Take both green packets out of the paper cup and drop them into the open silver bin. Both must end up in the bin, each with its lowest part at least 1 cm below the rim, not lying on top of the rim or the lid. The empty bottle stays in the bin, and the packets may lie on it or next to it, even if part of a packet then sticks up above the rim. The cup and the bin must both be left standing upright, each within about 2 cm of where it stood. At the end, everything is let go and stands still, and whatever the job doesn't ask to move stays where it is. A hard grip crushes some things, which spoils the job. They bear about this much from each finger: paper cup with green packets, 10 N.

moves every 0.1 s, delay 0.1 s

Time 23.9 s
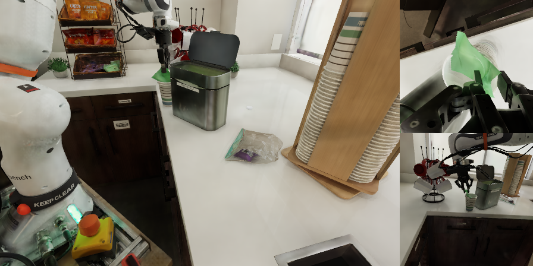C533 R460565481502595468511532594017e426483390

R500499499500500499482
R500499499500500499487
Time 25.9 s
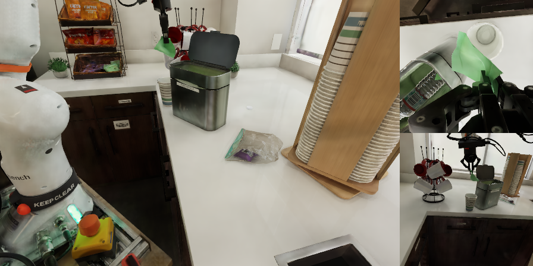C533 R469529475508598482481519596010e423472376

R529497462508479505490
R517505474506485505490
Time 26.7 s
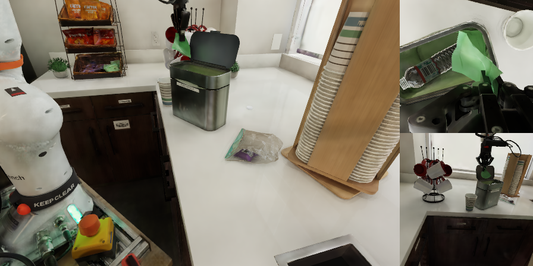C533 R484528456504600492453509588010e421464358

R512508487506490504490
R511508489506491503490
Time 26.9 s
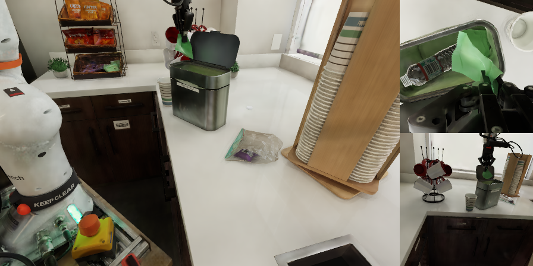C533 R486528453503600494449507586010e420464356

R510507492506493503490
R508506494505494502490
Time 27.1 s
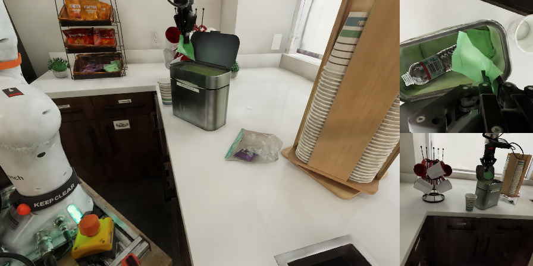C533 R488529451502600495446506584010e420463355

R507505496505494502490
R506505497505494502490
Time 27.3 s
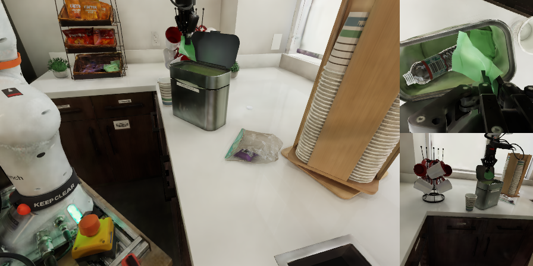C533 R489529450502600495445505583010e420463354

R507505497505495502490
R507505497505495502490
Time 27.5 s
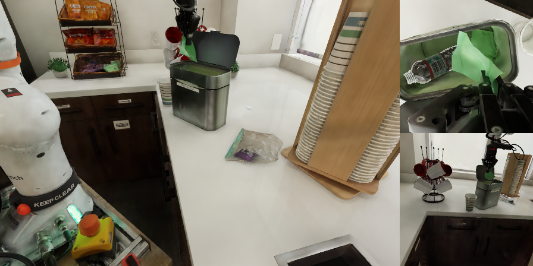C533 R490530449501600496443504582010e420463354

R506504499505496502490
R504503501505497501490
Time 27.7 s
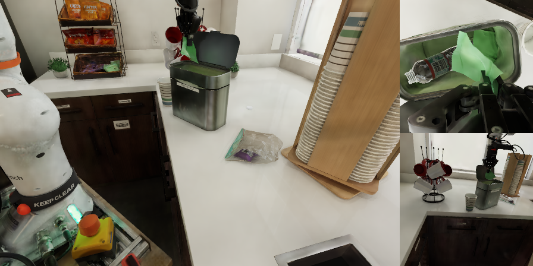C533 R491530448501600496442504581010e420463353

R502503503504498501490
R501503504504498501490
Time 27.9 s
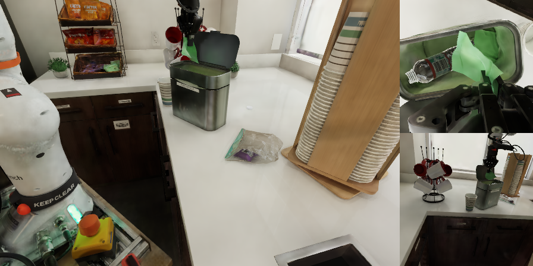C533 R491530448501600496442503581010e420463353

R501503504504498501490
R501503504504498501490
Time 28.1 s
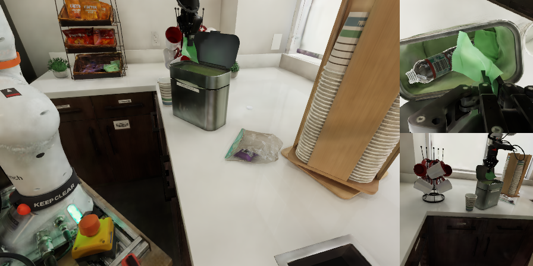C533 R491530448500600497441503581010e420463353

R502502503503499501490
R502501501
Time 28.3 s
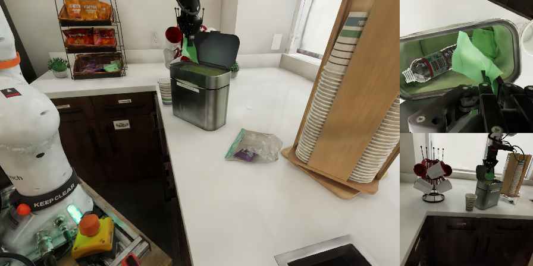C533 R491531449500600499441501580010e420463353

hold
hold
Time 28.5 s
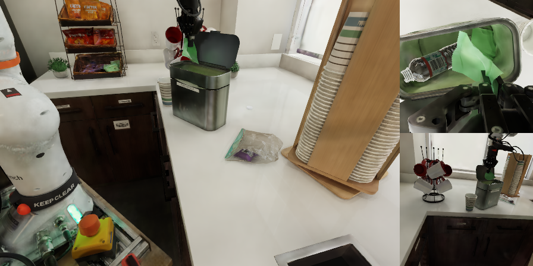C533 R491531449500600500440500580010e420463352

hold
hold
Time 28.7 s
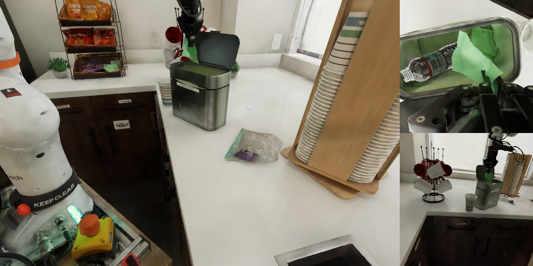C533 R491531449500600500440500580010e420462352

hold
R499500500500500500540
R499500500500500500540
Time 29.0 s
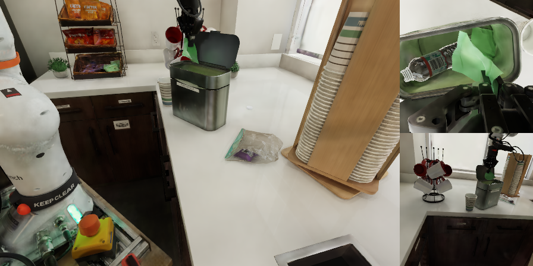C533 R491531449499600500440500580015e420462352

R499499500500500500540
R499498500500500499540
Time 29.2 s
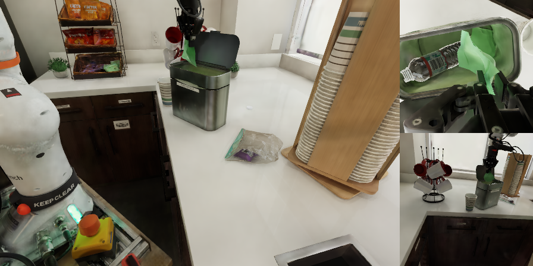C533 R491531449500600500440500580033e420462352

R491488495500500499540
R484478490500500500540
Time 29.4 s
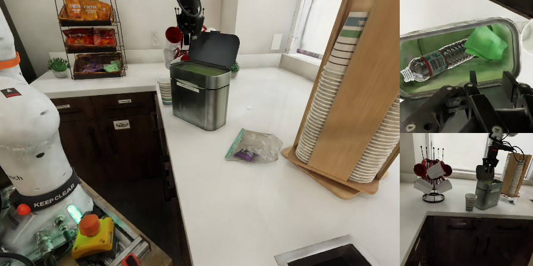C533 R491530448500600500440500580047e419462352

R474464482500500500540
R465454475499500500533
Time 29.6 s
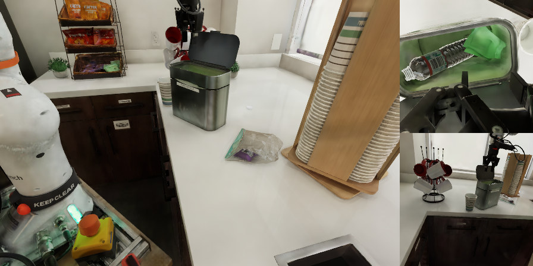C533 R489526447500600501440499580065e418462350

R470463479498500500524
R478478485498501500515
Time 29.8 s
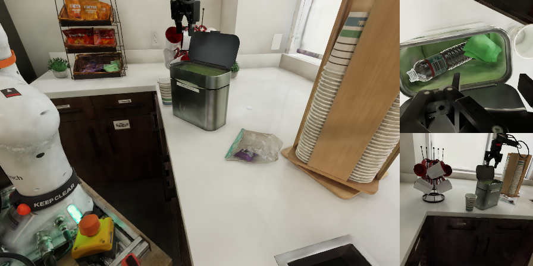C533 R484517444501600502439499579086e414461345

R487493492498502501506
R493503496497502501500
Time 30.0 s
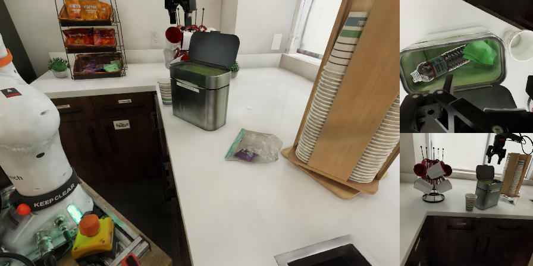C533 R483516443501600503439499579089e413460344

R496506498497502502500
R496504499497502501500
